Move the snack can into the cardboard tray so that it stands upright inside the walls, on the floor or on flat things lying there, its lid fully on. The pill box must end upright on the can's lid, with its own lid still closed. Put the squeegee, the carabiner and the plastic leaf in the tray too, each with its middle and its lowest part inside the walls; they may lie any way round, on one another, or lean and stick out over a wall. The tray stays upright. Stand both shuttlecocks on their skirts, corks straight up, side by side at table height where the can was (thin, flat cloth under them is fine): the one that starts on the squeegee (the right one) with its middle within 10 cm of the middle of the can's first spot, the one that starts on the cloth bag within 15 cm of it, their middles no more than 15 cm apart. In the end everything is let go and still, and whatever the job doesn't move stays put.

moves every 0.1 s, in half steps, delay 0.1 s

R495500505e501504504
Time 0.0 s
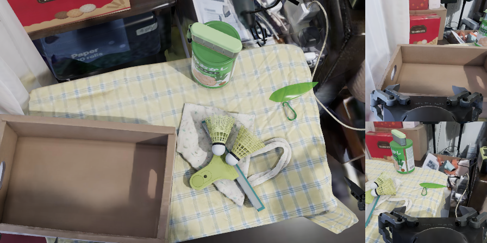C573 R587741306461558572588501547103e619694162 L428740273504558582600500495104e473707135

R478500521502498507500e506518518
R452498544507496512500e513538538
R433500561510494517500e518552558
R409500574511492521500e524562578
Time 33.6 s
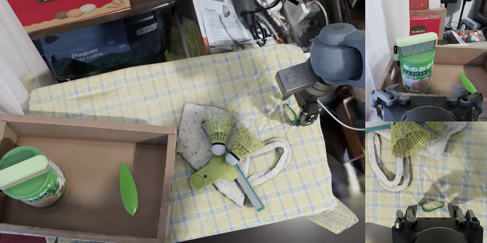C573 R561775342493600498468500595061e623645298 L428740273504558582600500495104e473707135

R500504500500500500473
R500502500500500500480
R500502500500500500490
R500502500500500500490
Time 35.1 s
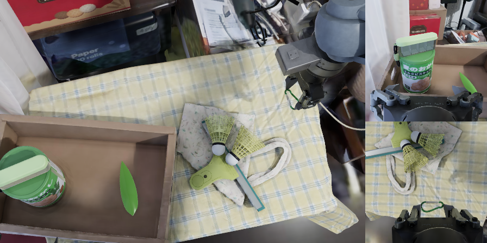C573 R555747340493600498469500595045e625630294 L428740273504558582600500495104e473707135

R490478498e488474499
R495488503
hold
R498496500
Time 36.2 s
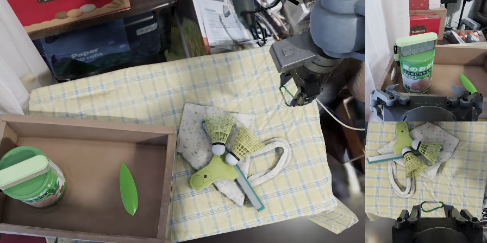C573 R550742340492600499463498593045e621626295 L428740273504558582600500495104e473707135

R270504446511412521490e396528562
R228504394507396529490e372542565
R216496342503390536490e362556558
R238486302498394539490e363564544
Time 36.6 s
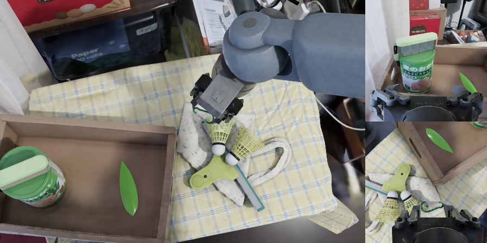C573 R502742326476597496416481551045e601632306 L428740273504558582600500495104e473707135

R285476291495406536490e377564529
R342470316495426530490e399556516
R410476384495456519490e439536505
R466490456498484508490e477516502
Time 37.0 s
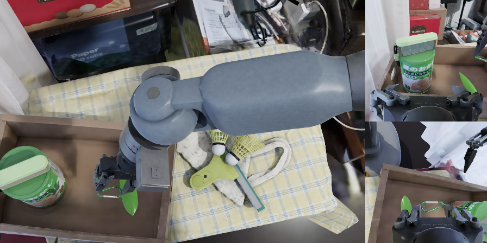C573 R463737287463589475408461496045e579642312 L428740273504558582600500495104e473707135

R493500496
hold
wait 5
R500520500
R500542500
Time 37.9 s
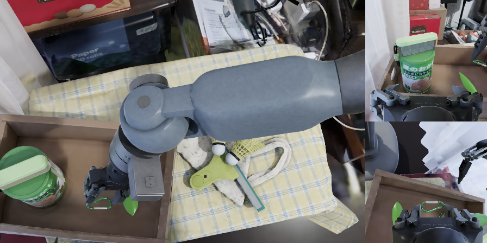C573 R461737285462588473409459492045e576645312 L428740273504558582600500495104e473707135

R501564496
R501572496
R503570497e496554499
R502570499e497560497
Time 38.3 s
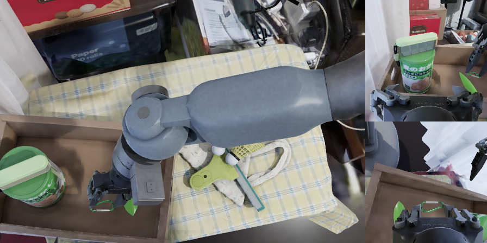C573 R460749285462589473409459492045e574651312 L428740273504558582600500495104e473707135

R500572498
R499566498
R501566496
R500564498
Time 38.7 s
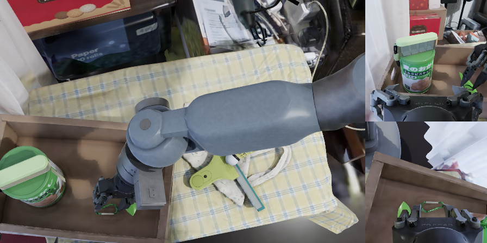C573 R460762285462588473409459492045e573661311 L428740273504558582600500495104e473707135

R502546499e502546492
R502526499e506538493
R498508500498502501514
R501502502500500500513
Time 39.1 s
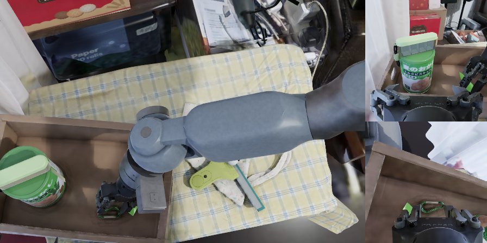C573 R461770284462588473409459492045e573668310 L428740273504558582600500495104e473707135

R501498502500500500510
R500498500
hold
hold
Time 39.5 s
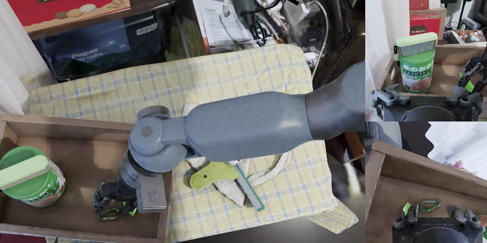C573 R461770284462588473409459493056e573668310 L428740273504558582600500495104e473707135

hold
R500480500
R500460500
R498422501
R500396500
R503380503e529452507
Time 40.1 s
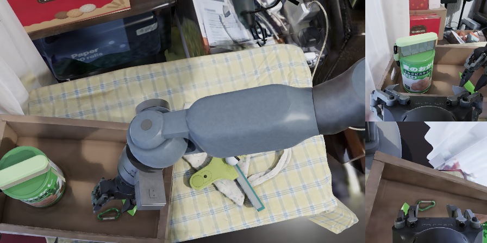C573 R461760284462589473409459493056e575663311 L428740273504558582600500495104e473707135

R510380501e532452504
R522386501500500502487
R532388506501498502487
R531418508502498500486
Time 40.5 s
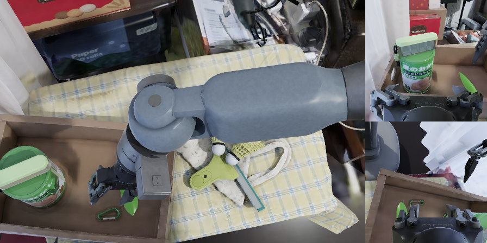C573 R464737285462588472409459493049e581653312 L428740273504558582600500495104e473707135

R520442503502498500493
R511474497
R502490499
hold
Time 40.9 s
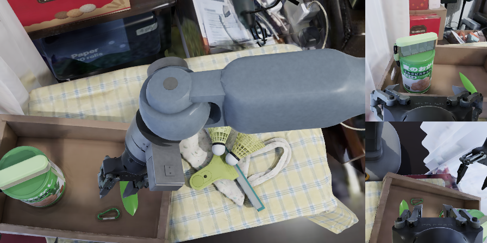C573 R468726286462588473409459492039e586647311 L428740273504558582600500495104e473707135

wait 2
R527524517506504491500e509496498
R596576568525514473500e528482497
R678618619543524453500e550468490
R728616634551528445500e559462486
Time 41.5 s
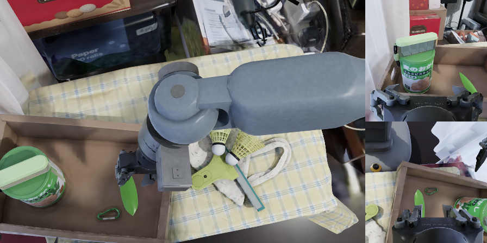C573 R481736297472595487404471495039e590645311 L428740273504558582600500495104e473707135

R715580612545526452500e553464485
R651542565528516470500e538474489
R563514522511506488500e516488494
R514502503
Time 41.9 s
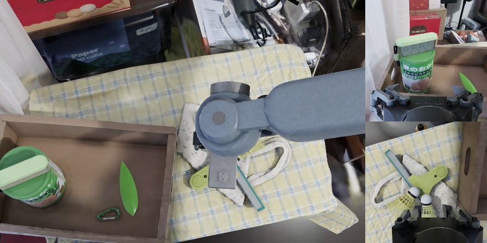C573 R516751316500599515400499506039e599639308 L428740273504558582600500495104e473707135

hold
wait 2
R501510502
R503520505
R506538508496498499500
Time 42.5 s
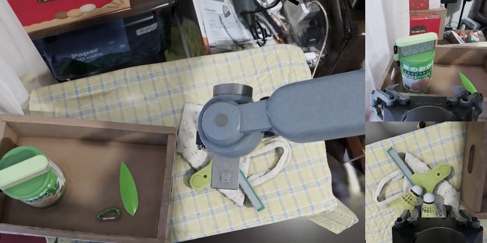C573 R517752317500599516400499506039e599639308 L428740273504558582600500495104e473707135

R510548511
R507552512
R504550507
R501540504
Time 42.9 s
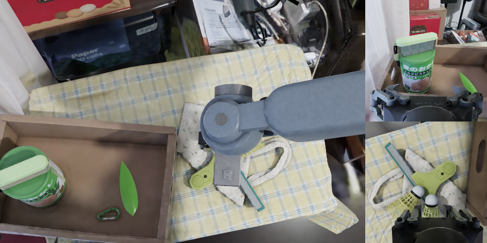C573 R519760319501599515400500505039e598643309 L428740273504558582600500495104e473707135

R501532504
R499520504
R501514502
R500508502500500502478
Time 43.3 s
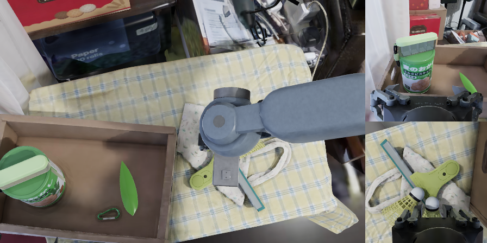C573 R519765319501599515400500506039e597646309 L428740273504558582600500495104e473707135

R500506500500500500478
R502504500500500500484
R502504499498500500491
R502504499498500500491
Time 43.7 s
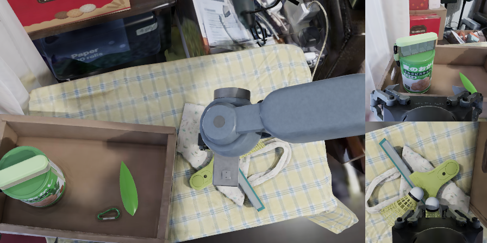C573 R519766320500599515400500505026e597646309 L428740273504558582600500495104e473707135

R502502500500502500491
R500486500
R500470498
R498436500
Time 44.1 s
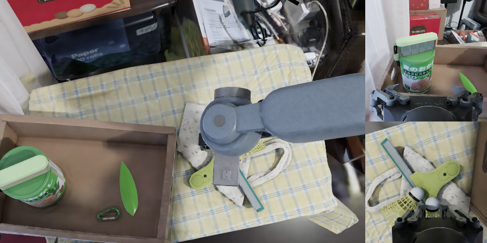C573 R519765319501599515400500506026e598645309 L428740273504558582600500495104e473707135

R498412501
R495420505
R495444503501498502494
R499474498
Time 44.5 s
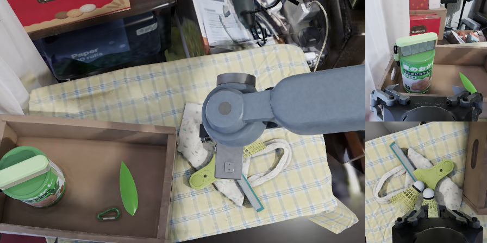C573 R519751320501599515400500506018e601639308 L428740273504558582600500495104e473707135

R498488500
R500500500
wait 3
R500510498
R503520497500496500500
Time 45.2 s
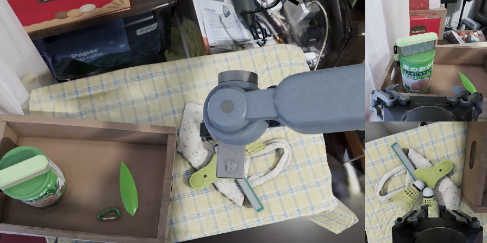C573 R519749320500599515400499505018e602638307 L428740273504558582600500495104e473707135

R508536494500492498513
R508544492502490499513
R507548489500492498514
R504542491500496500507
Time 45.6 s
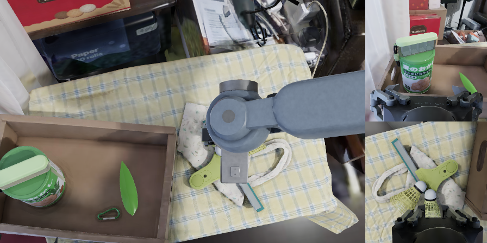C573 R520756319500599516400500501029e601641308 L428740273504558582600500495104e473707135

R501528496
R502522500
R499520504
R499520504
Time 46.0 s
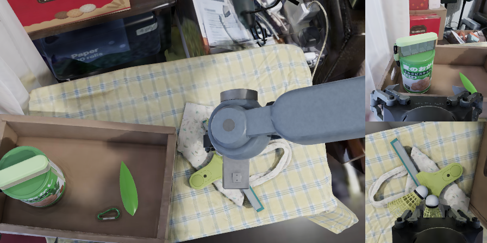C573 R521762319499599516400499499034e601643308 L428740273504558582600500495104e473707135

R499516504
R500514502
R498514501
R498514501
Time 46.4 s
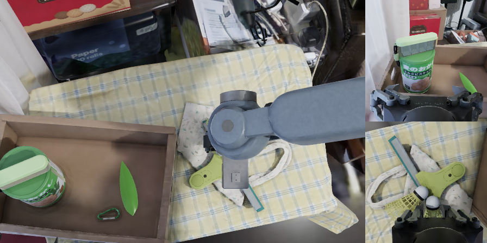C573 R521765319499599516400499499034e600645309 L428740273504558582600500495104e473707135

R498510501
R500508502
R498506501
R500504500500498500483
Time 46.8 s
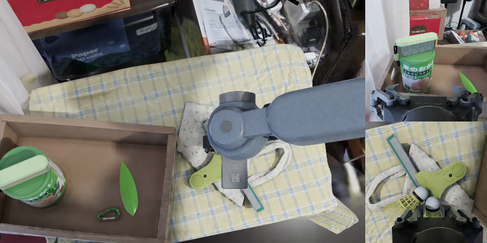C573 R521767320499599516400499500034e599646309 L428740273504558582600500495104e473707135

R498502500500498500483
R498502500500500500487
R498500500500500500491
R498500500500500500491
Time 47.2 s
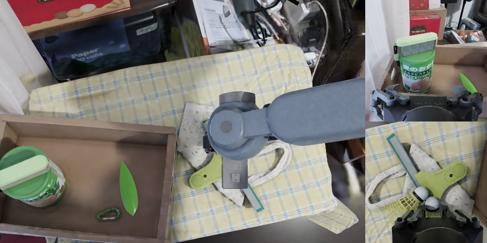C573 R521767320499599516400499499027e599646309 L428740273504558582600500495104e473707135

R498500500500500500491
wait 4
R500484500
R500468500
R500434502
R500412502
R497422503
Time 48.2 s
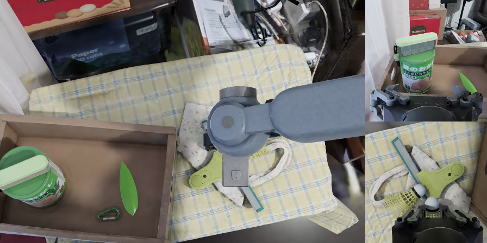C573 R521759319500599516400500499027e601643308 L428740273504558582600500495104e473707135

R498444501
R502474499
R500488502
hold
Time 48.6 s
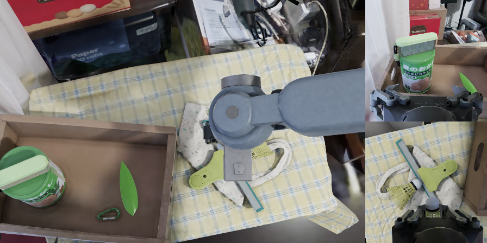C573 R520750320499599516400499499027e603637307 L428740273504558582600500495104e473707135

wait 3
R501498502500502502490
R500500506499506506490
R499500512499512514490
R500504516497518520490
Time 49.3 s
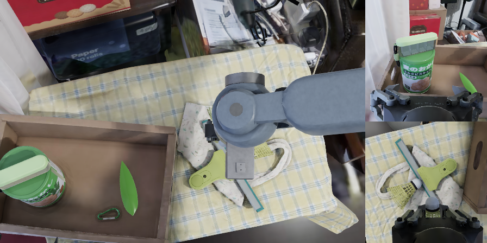C573 R520750321497599516400496502027e606638306 L428740273504558582600500495104e473707135

R503506519496524524490
R502506523495526528490
R502504523495526528490
R504506524493528527490
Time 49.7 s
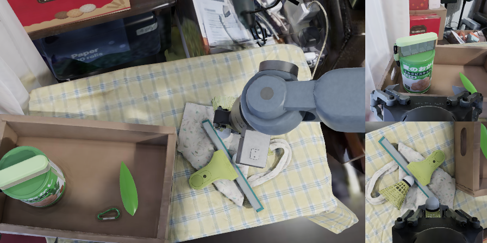C573 R520750325482597516404479518027e617642301 L428740273504558582600500495104e473707135

R500506523491526529490
R504506526491526529490
R505506530491528529490
R505506528489528528490
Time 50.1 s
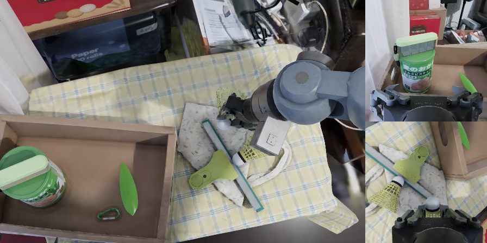C573 R520750330465592515415462537027e628647295 L428740273504558582600500495104e473707135

R505506530487526528490
R507506531487524528490
R506506533485524527490
R509508531483524527490
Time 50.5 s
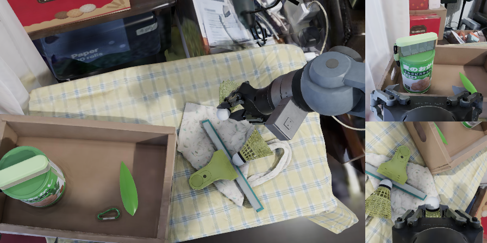C573 R520751335449585513432451554027e635652289 L428740273504558582600500495104e473707135

R508506533483524527490
R510508533483524527490
R508508533481522526490
R508510533479520526490
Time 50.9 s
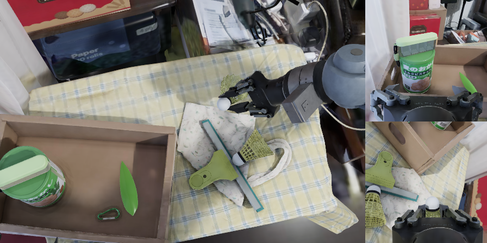C573 R520751340435575512452447570027e638657286 L428740273504558582600500495104e473707135

R510508535479520526490
R512508536477520525490
R512510536477520525490
R510510535478518523490
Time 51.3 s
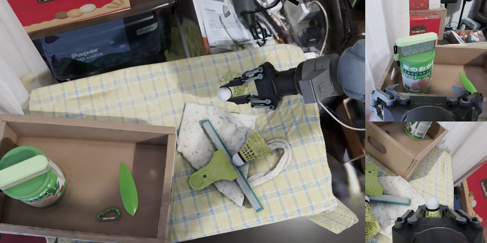C573 R521751346422562510472452584027e639661285 L428740273504558582600500495104e473707135

R509512531476516523490
R509510531475514525490
R508512533473512524490
R508514533473512524490
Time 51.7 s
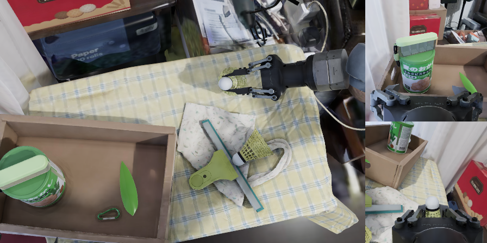C573 R521751351413548508489465593027e636667286 L428740273504558582600500495104e473707135

R508512535473512524490
R511514532472510522490
R510514533472508522490
R510512533472508522490
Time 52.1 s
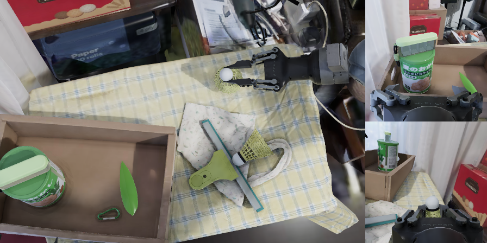C573 R521751356406533505500484599027e631675288 L428740273504558582600500495104e473707135

R515524529477508517490
R515528524484506513490e468554498
R512526517490504508490e474548496
R509522513493504504490
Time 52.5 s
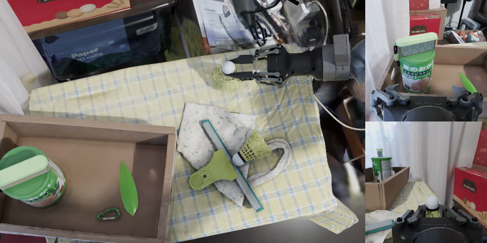C573 R523754360403522504504499600027e624684290 L428740273504558582600500495104e473707135

R508520508
R507518506498502501490
R505516505
R505516503498502501490
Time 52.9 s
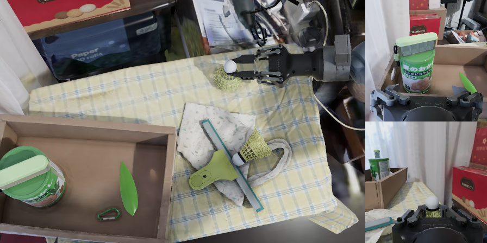C573 R524757362402520505505501600027e621688290 L428740273504558582600500495104e473707135

R503514503
R502514500
R500508500e495516495
R500506500e498514493
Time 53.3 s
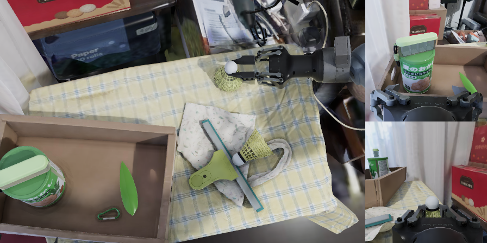C573 R524759362402520505506502600027e620690290 L428740273504558582600500495104e473707135

hold
R500504500
R500504498
R500504498
hold
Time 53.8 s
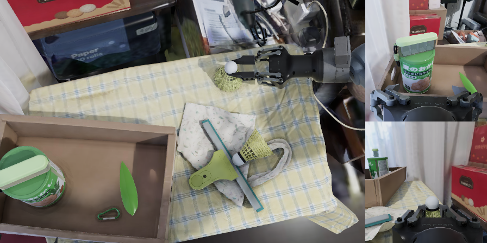C573 R524759362402519505506502600027e620691289 L428740273504558582600500495104e473707135

hold
hold
hold
R500500500500500500523
R500500500500500500523
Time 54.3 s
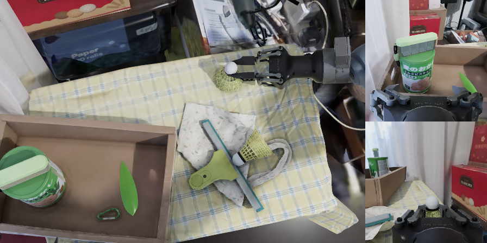C573 R524759362402519505506502600028e620691289 L428740273504558582600500495104e473707135

R500500500500500500519
R500500500500500500506
hold
hold
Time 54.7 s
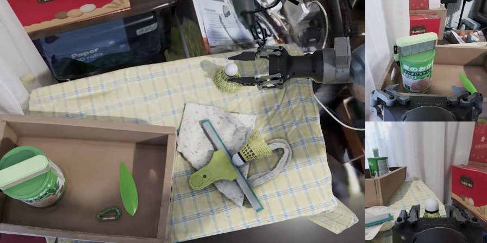C573 R524759362402519505506502600049e620691289 L428740273504558582600500495104e473707134

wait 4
R506496500
R513492499
R527478499 L500500500500500500483e472474481
R537466499 L500500500500500500483e463464474
R541446502 L503504497498502500471
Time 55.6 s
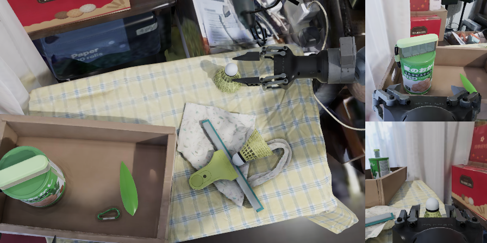C573 R528758362402520505506503600049e623689288 L428740273504557582600500495095e471705133

R539434500500498500500 L502500500500500500481
R527444499 L498500501500498500488e468468482
R535456501501500496500 L498500500500500500481e459458475
R549462496500500494500e539474477 L505502497500502500483
